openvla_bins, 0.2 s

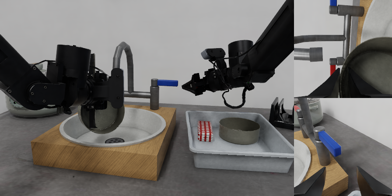R 131 -37 763, -66 11 74, 72 -16 67, 41. L -108 -19 641, 25 -4 97, 0 100 4, 10. Camera 311, 0 -97 -26

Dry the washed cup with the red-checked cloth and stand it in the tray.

128 128 128 128 128 128 116 138 128 118 157 128 158 0
